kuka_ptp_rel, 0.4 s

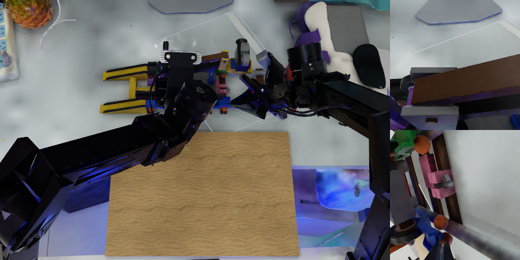R joints 10 111 62 -11 -44 38, 388 -111 35, 21 73 -65, -19 -62 -76, 0. L joints -48 116 72 6 -41 -21, 430 8 79, 87 -1 -49, -4 -100 -6, 22. Camera -5 -2 855, 37 -2 -93, -4 -100 1

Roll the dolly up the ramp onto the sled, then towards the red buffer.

R: PTP_REL {A1 0.04, A2 -0.05, A3 -0.02, A4 0.12, A5 0.08, A6 0.00}
L: PTP_REL {A1 -0.34, A2 0.86, A3 -0.16, A4 2.09, A5 1.29, A6 -2.98}
L: GRIP(0.0)
